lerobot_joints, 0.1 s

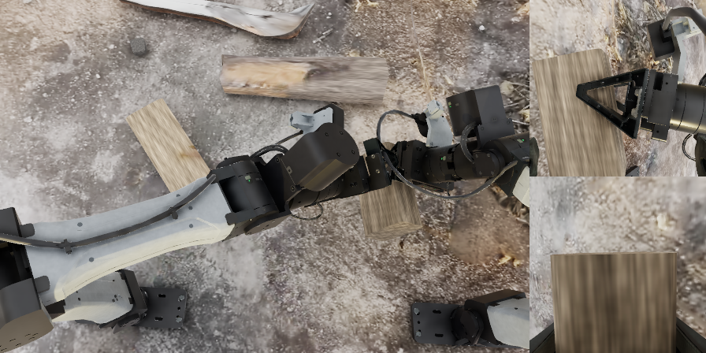R joints 17 78 51 -43 -23 24, 257 -161 110, 19 47 -86, 0 -88 -48, 60. L joints -61 86 63 -13 -1 -72, 221 -80 208, 42 -70 -58, 0 -64 77, 98. Camera -2 61 768, 34 2 -94, 5 -100 0
{"right_j1.pos": 17.1, "right_j2.pos": 78.1, "right_j3.pos": 51.3, "right_j4.pos": -43.1, "right_j5.pos": -23.2, "right_j6.pos": 24.5, "right_grip.pos": 61, "left_j1.pos": -61.0, "left_j2.pos": 85.9, "left_j3.pos": 63.2, "left_j4.pos": -12.5, "left_j5.pos": -1.3, "left_j6.pos": -71.8, "left_grip.pos": 100}

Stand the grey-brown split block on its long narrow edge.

{"right_j1.pos": 17.4, "right_j2.pos": 78.4, "right_j3.pos": 55.1, "right_j4.pos": -44.5, "right_j5.pos": -18.1, "right_j6.pos": 24.4, "right_grip.pos": 20, "left_j1.pos": -60.1, "left_j2.pos": 85.4, "left_j3.pos": 61.3, "left_j4.pos": -20.8, "left_j5.pos": -2.0, "left_j6.pos": -72.0, "left_grip.pos": 100}
